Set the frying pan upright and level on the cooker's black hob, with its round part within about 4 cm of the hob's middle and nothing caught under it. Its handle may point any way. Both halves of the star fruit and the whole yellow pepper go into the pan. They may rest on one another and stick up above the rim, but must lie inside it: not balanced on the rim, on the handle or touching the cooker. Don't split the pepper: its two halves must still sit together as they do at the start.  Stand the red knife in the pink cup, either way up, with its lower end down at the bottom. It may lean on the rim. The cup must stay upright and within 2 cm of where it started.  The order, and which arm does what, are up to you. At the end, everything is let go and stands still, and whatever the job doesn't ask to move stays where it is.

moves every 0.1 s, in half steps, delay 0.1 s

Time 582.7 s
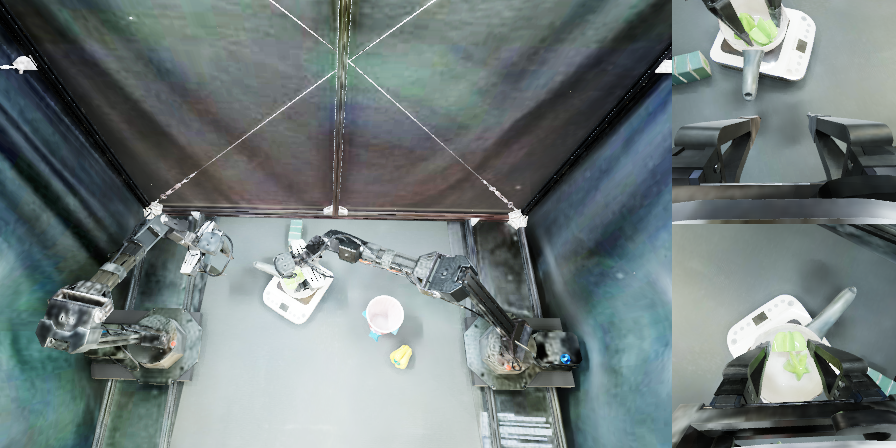C564 R470795346449582474457502590055 L428776351560577479531501595044

R497478511
R496438510500502506500
R494396511501502507500
R503386463510498501506
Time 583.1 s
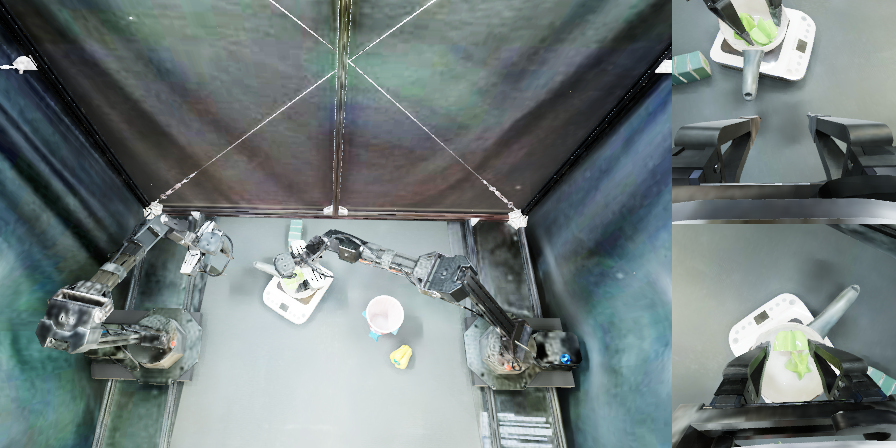C564 R470793346451583473457504590055 L428776351560577479531501595044

R507386411520494497506
R518412363527488490500
R527438334527482484500
R546452343530482482500
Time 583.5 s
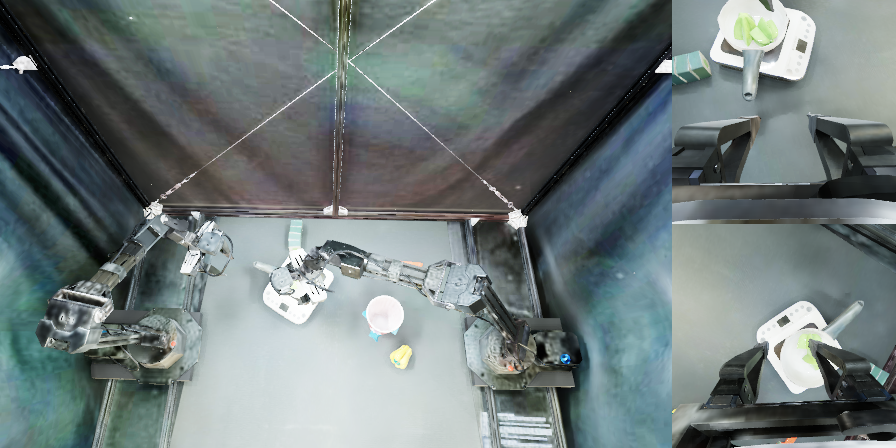C564 R475782323463591484452496587060 L428776351560577479531501595044

R565460364531484480500
R587466384534486480500
R603470391532484479500
R620478413534484477500
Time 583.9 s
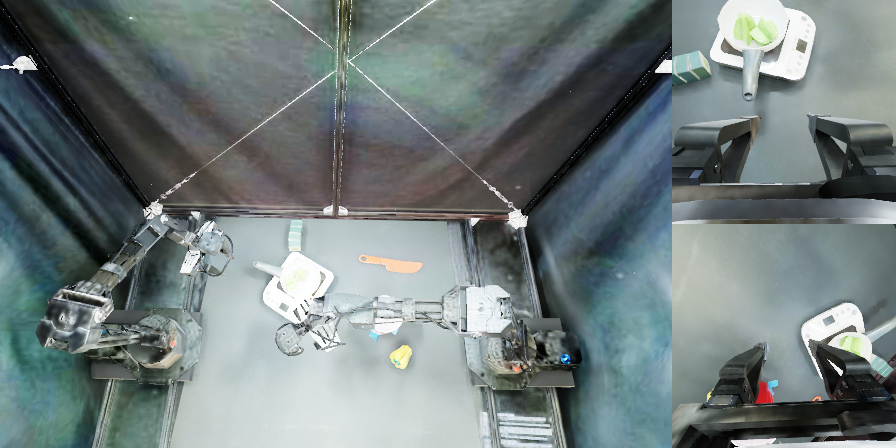C564 R489781304477597498443489582060 L428776351560577479531501595044

R633482429534484477500
R644490457534484477500
R651498476532486476500
R654506495530486476500
